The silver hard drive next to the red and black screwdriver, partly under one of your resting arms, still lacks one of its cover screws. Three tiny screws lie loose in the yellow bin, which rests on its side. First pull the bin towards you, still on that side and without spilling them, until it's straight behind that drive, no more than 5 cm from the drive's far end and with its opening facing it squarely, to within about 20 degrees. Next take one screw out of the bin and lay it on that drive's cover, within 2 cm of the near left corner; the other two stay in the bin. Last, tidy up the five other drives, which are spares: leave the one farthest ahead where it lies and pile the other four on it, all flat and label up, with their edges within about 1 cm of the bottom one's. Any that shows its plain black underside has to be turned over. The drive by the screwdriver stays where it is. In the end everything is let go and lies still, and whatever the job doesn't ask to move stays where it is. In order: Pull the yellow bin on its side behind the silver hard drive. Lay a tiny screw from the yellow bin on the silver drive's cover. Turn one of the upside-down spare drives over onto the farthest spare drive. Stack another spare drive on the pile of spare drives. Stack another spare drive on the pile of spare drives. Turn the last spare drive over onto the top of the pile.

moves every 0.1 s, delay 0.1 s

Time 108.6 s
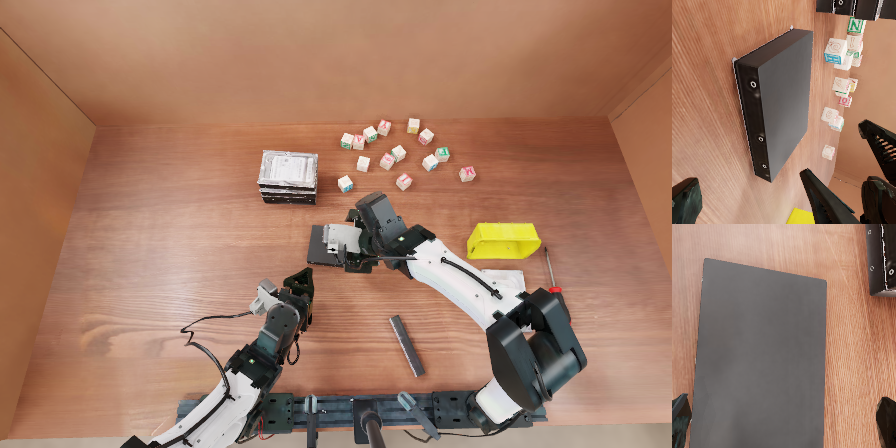C568 R506700323454583531509469595091 L487699301531548582511412547071

R516527483485503496500 L510490512503498496500
R513525485487502497500 L508490511502498497500
R511523486488502497500 L506490509502498497500
R510523487489502498500 L505489509502498497500
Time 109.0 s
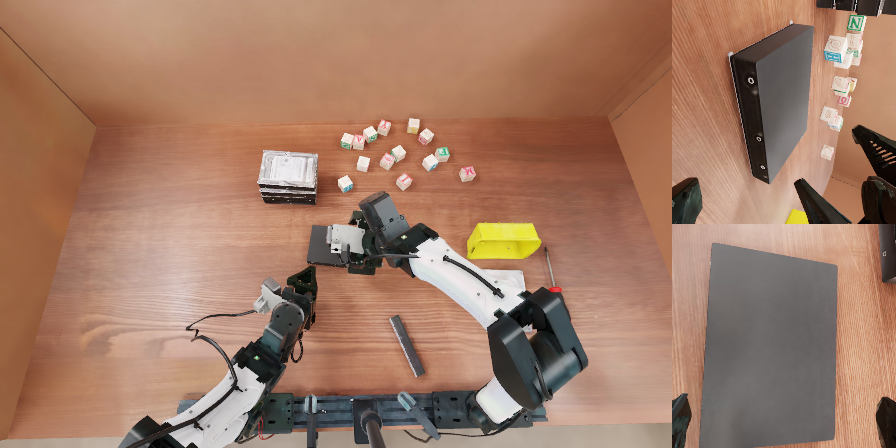C568 R508701322455585528509473596091 L488700302531547582510412547071

R510523487489502498500 L505489509502498497500
R510523487489502497500 L505489508501498497500
R509523487489502497500 L505489508502498497500
R508520489491502498500 L504491506
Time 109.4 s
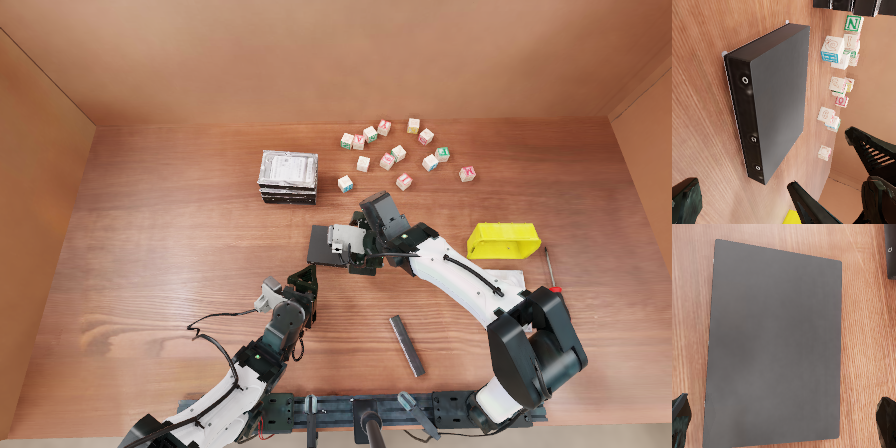C568 R508702321456586526510476597091 L489698303531546583509411546071

R505513492494501499500 L502497503
R504508493496501499500 L501498502
R503508493497500499500 L501498501
R503507495
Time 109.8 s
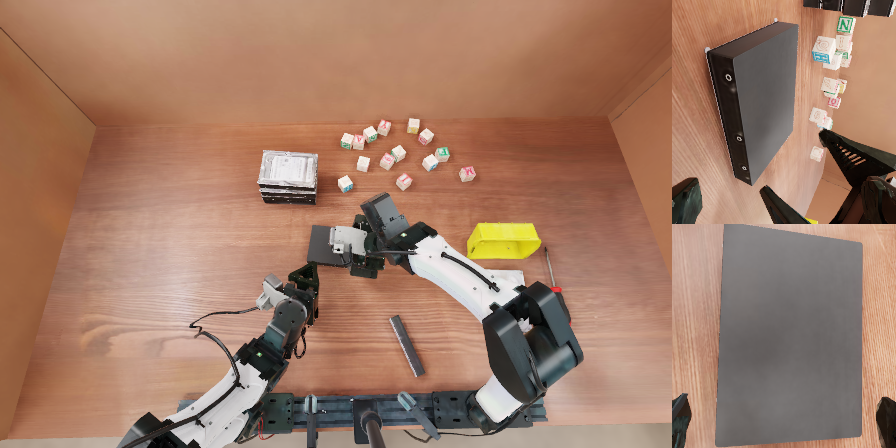C568 R509705320457587522511480597091 L489697304531545584507411545071

R502506496
R501503498
hold
hold
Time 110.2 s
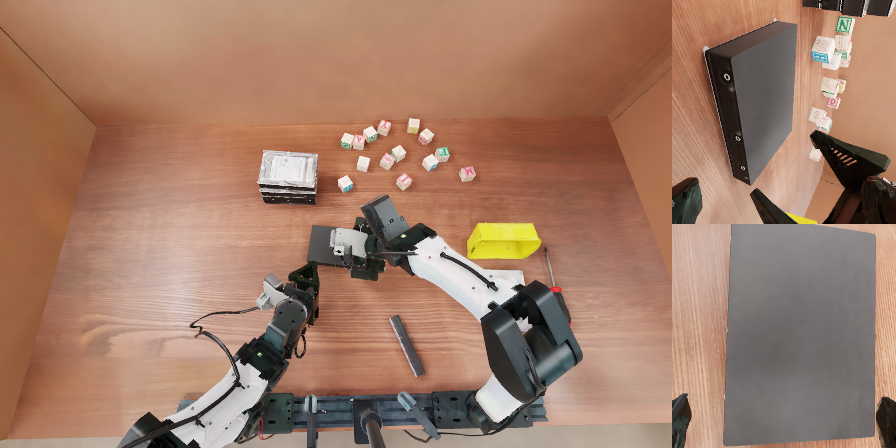C568 R510706319457588521511482598091 L489697304531545584507411545071

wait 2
R501509500
R501519499501499499500
R499517507502499500500
R497510514503499501500
R496501521505499502500
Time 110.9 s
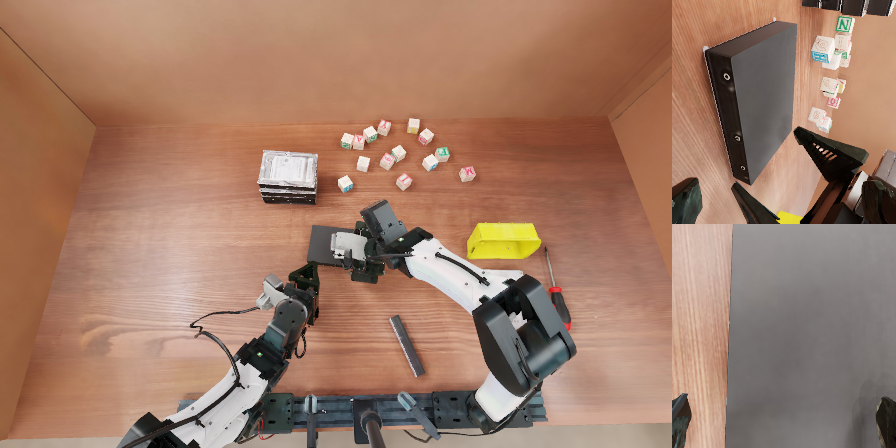C568 R510712319458588520511483598091 L489697304531545584507411545071

R496496526506498502500
R499500522504499500500
R503506518503500497500
R510516505499502494500
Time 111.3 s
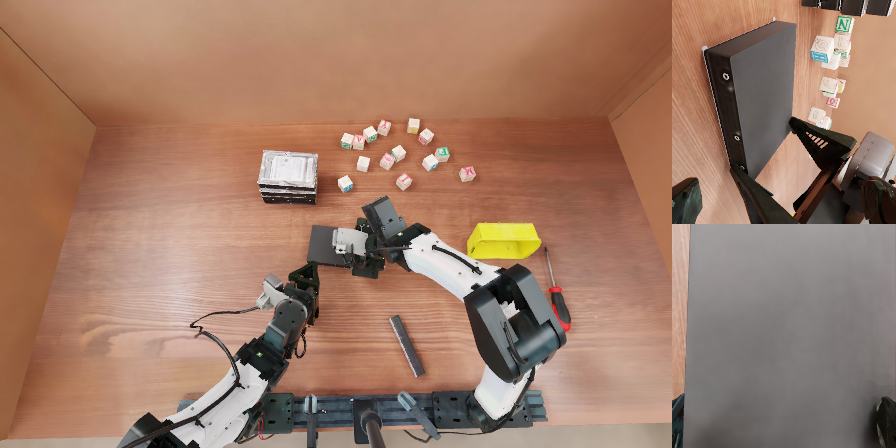C568 R511715322458588520511483598091 L489697304531545584507411545071

R516527497496503492500
R522537491494505489500
R524540486492505488500
R526544481491505487500
R524541481491505487495
R522538481492505488495
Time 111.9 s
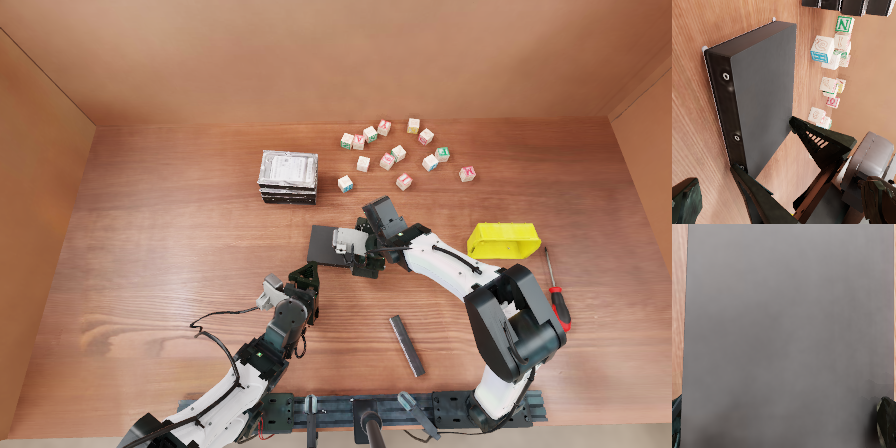C568 R511715323458588521511482598091 L489697304531545584507411545071

R522538482492505488495
R522539482492505488507
R520536485489505489500
R517533489486506491500
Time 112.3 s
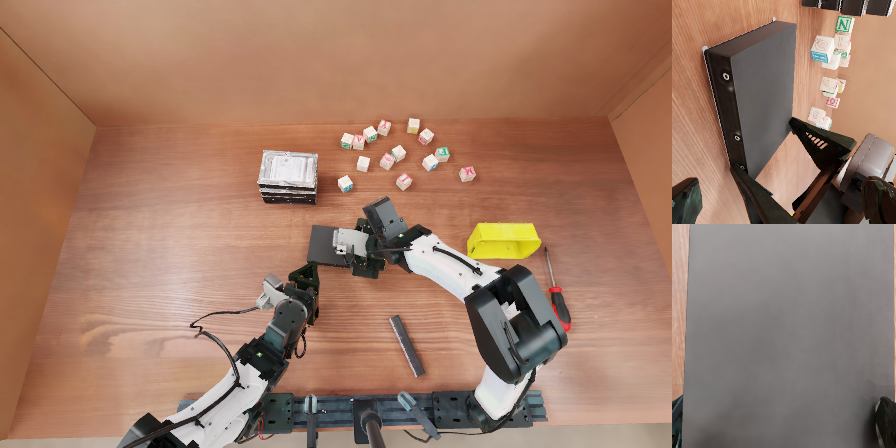C568 R511715322457588521511482598090 L489697304531545584507411545071

R516531490484506492500
R516530490483505493500
R516530491482505493500
R516530491482504493500
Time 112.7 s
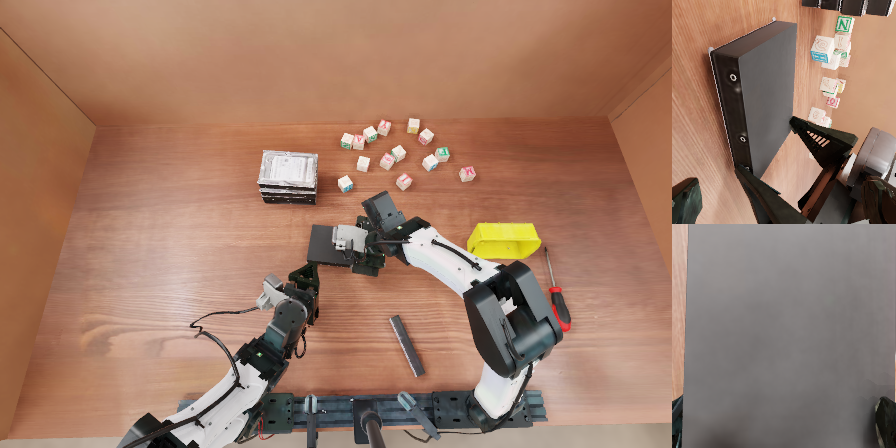C568 R511714323458590515512489599090 L489697304531545584507411545071

R515530491482504493500
R515530491482504493500
R515530492482504493500
R515530492482504493500
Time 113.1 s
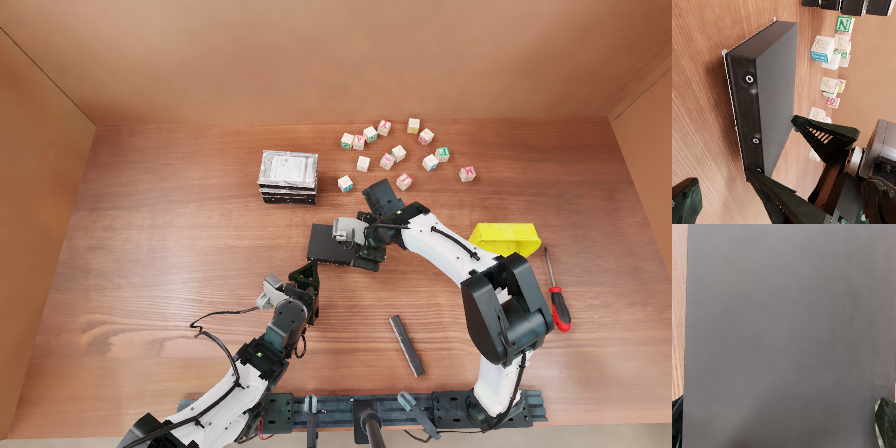C568 R511712323458591505512500599089 L489697304531545584507411545071

R514530492482503493500 L501503506
R514530493482503493500 L503506512
R514530495483503493500 L506510517
R513529496484503493500 L506513518
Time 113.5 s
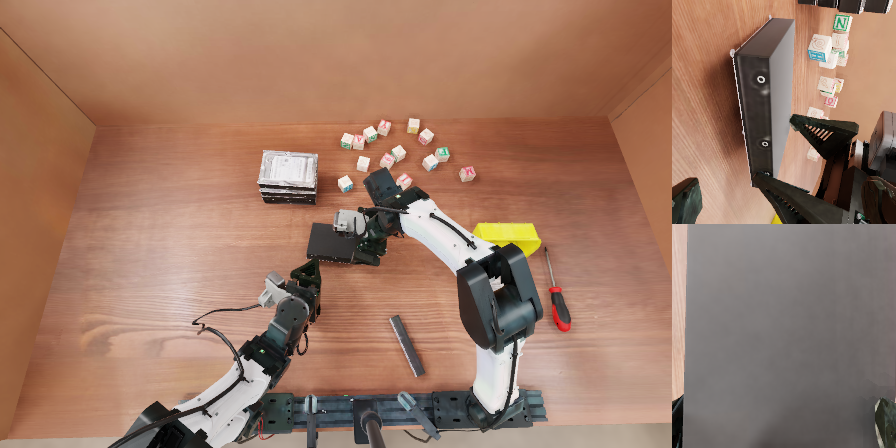C568 R511711324457590494512512599089 L491697306531544584507410544071

R513530495487503493500 L503511513
R513530495489502493500 L503510511500500501500
R512530496489502493500 L503508511
R512529497489502492500 L503510511
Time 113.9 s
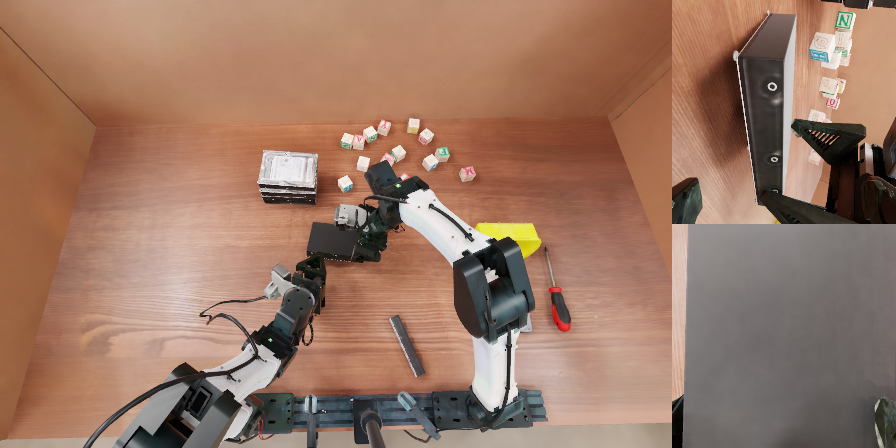C568 R512710325456589488512519597089 L493699311532543584507410544071

R512529497490502492500 L502509509
R513531495490502492500 L501508508
R513532493489502492500 L501507508
R514533491488502491500 L501507508
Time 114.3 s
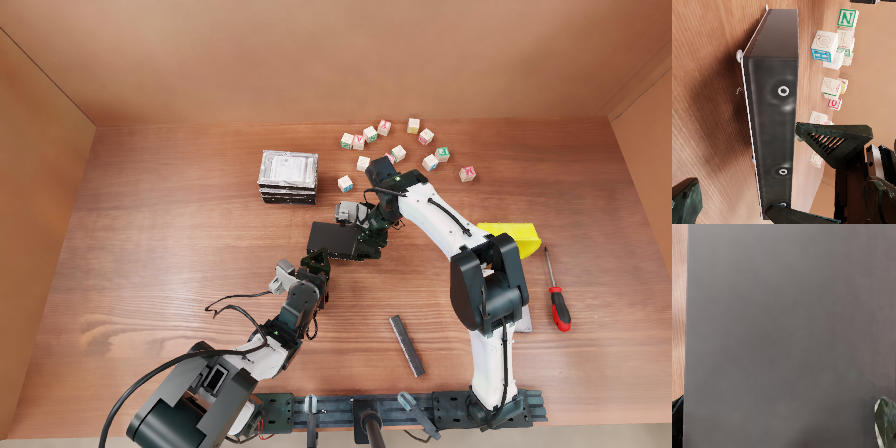C568 R512709326455588483512525596089 L495701313532543584507410543071

R515535490487502491500 L500508507
R515535489488502491500 L499507506
R515536489489502491500 L498506503
R515536489490502490500 L497504502
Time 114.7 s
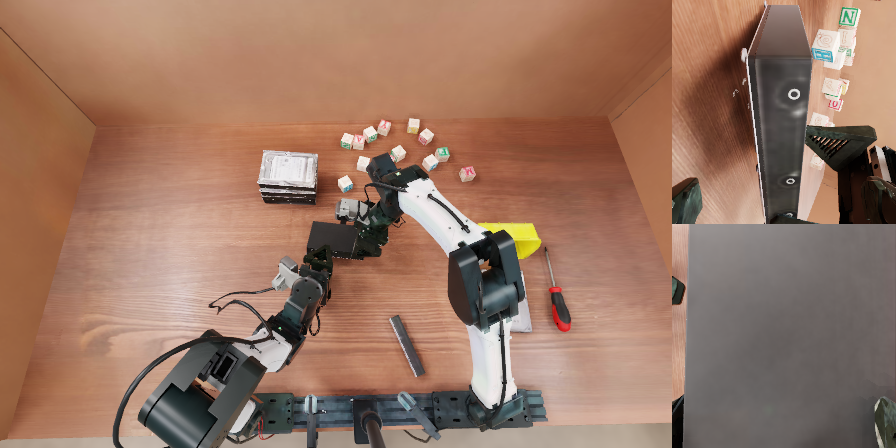C568 R512709326454586480512529595089 L496702315532544584508410544071

R515536488491502489500 L497504502
R515536488491502489500 L497504502
R515537488491502489500 L496504501
R515537488491502489500 L497504500
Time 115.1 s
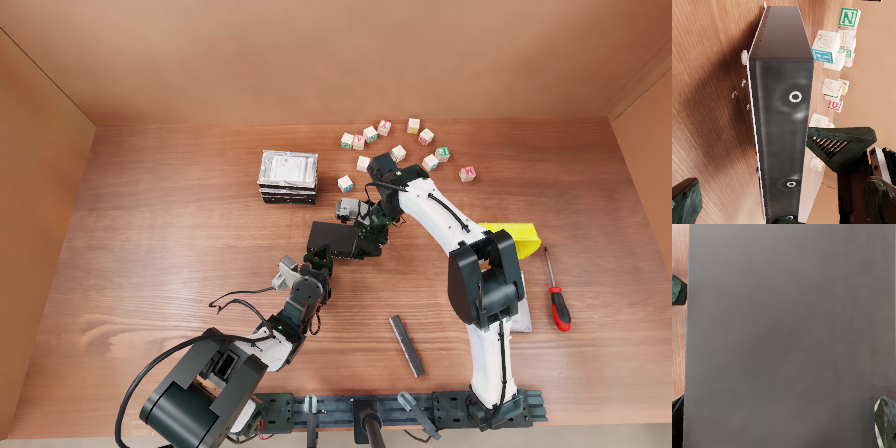C568 R512709326454586479512529595089 L496702316531544584507410544071

R515536488491502489500 L498503500
R515536488491502489500 L499503499
R515537488491502489500 L499502499
R515536488491502489500
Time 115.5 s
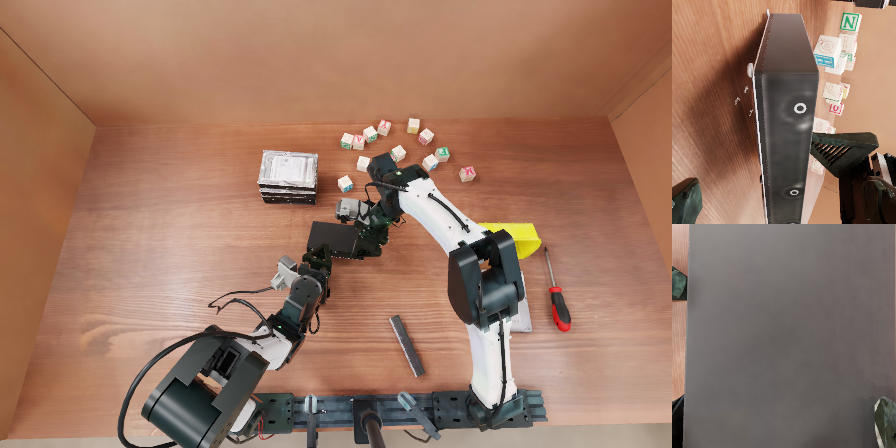C568 R512709326454586479512529595089 L495703316531544585507410544071

R515536488491502489500
R515536488491502489500
R515536488491502489500
R515536488491502489500
R515536488491502489500
R515537488491502489500
R515537488491502489500
R515537488491502489500
R515536488491502489500
R515536488491502489500
R515536488491502489500
R515536488491502489500
R515536488491502489500
R515537488491502489500
R515537488491502489500
R515536488491502489500 L502503504
R515537488491502489500 L504506510498500500500
R515536488491502489500 L506509516
R515536488491502489500 L510504523
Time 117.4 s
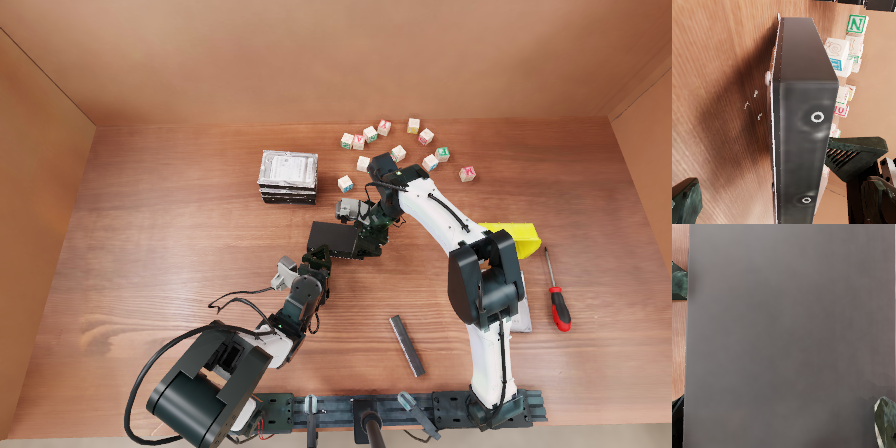C568 R512709326454586479512529595089 L495706317530546583508412546071

R515536488491502489500 L512502524501501499493
R515536488491502489500 L512501524502501498493
R515536488491502489500 L510499519502501499491
R515536488491502489500 L509498515502501499494
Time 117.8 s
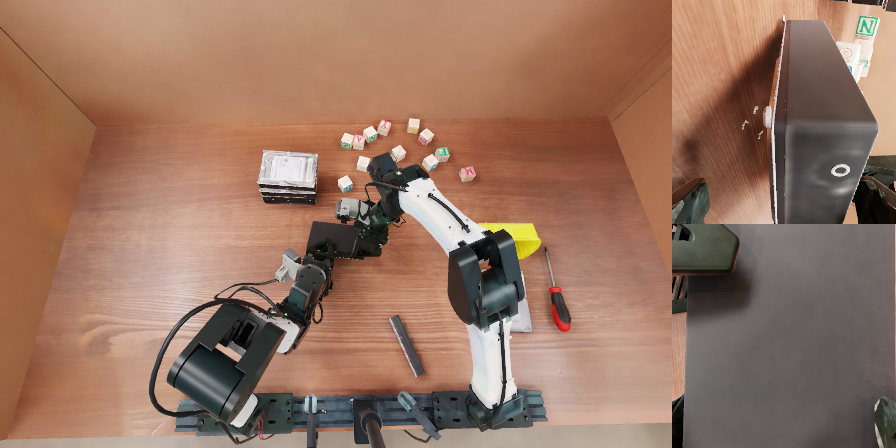C568 R512709326454586479512529595089 L497709323530547583508412547062

R515537488491502489500 L507496511502500499482
R515537488491502489500 L506495510502500499485
R515536488491502489500 L505494508502500499477
R515536488491502489500 L504493507502500499483
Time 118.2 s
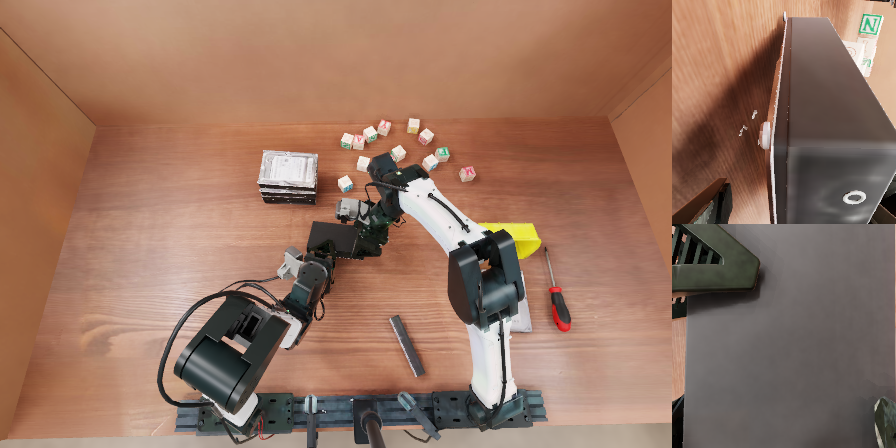C568 R512709326454586479512529595089 L498709324530547583508412546041

R515536488491502489500 L503495504501500499464
R515536488491502489500 L502498501500500500471
R508523491495501493514 L502499499499500500475
R502509493499499496500 L501498499499500500475
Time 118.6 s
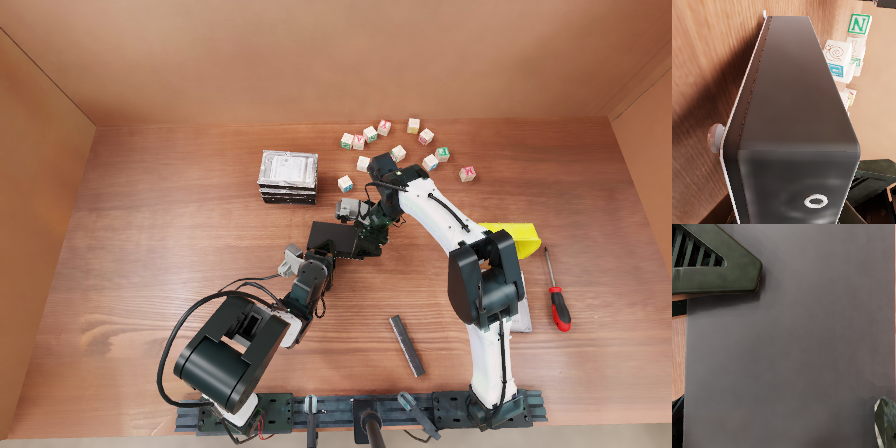C568 R512709326454586479512529595089 L498707325531544584507411545025

R496497495502498499500 L502498498499501500475
R496494497503499500500 L502498498
R498484504502499500500 L501497497
R500472511501499500500 L501496496
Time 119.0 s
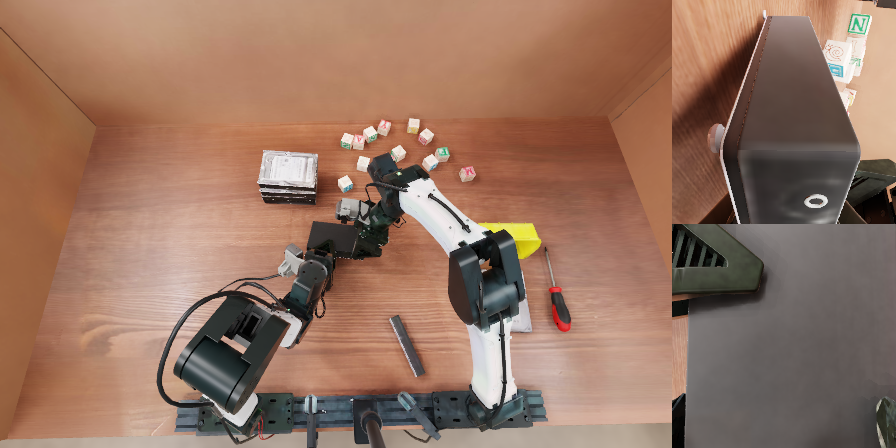C568 R512708326453586479512529595091 L498707325531545584507411545025

R499459521 L504475505505500497490
R497455532506499502500 L508453514511499493490
R512464523509499502500 L508454514511499493490
R525473513513498502500 L509457514511499493490
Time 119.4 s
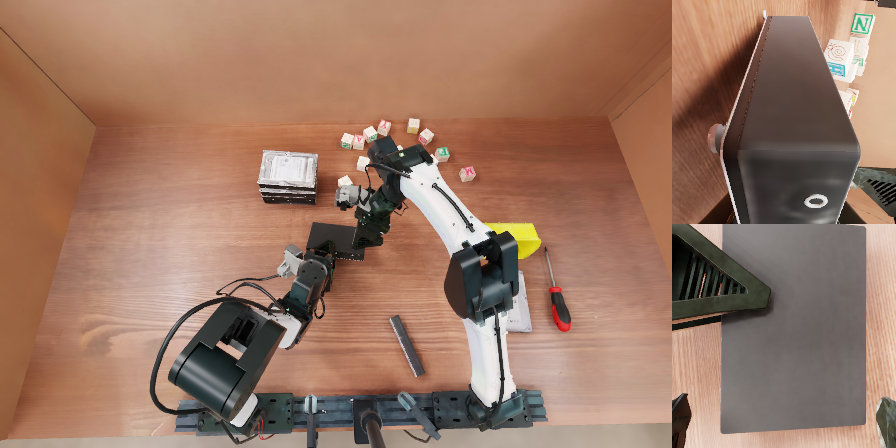C568 R512696330454586478513531594091 L498706324531545584507411545025

R526480503512498501500 L508462514510499494490
R530472499515497501500 L506452508511498499490
R532466498517497502500 L505438504513497503490
R529469497515497502500 L504432506516496503490
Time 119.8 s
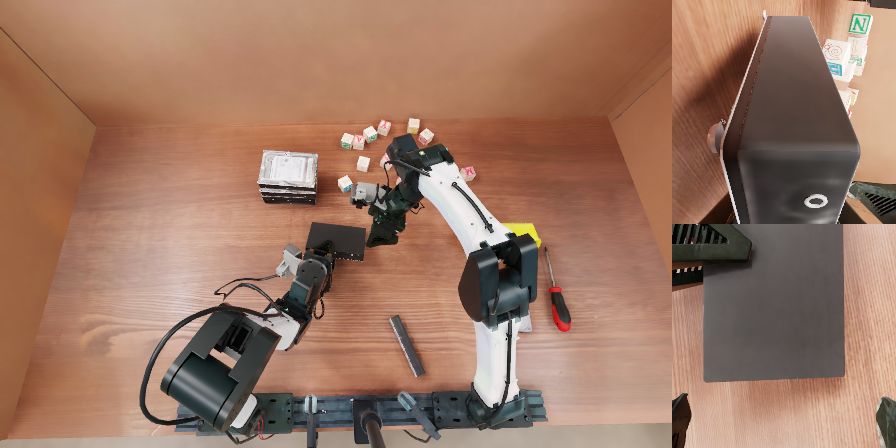C568 R521696329453587482514528595091 L497705323529548583509412547025

R529473496515497501500 L502425508518496503490
R528477493514496501500 L497426507515495505490
R529478489514496500500 L495423507515494506490
R520479495513497500500 L501426514517495500490
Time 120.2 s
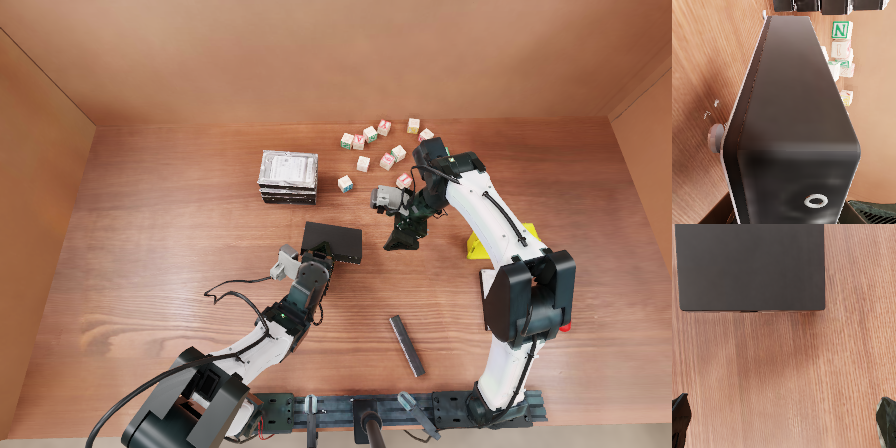C568 R531691326452587489513520597091 L495696319523549584519413545025

R519480493513497500500 L499420519519495500490
R521482489513497500500 L493422518516494502490
R526482484513497500500 L487418517515493505490
R519481492512497500500 L492424517516494501490
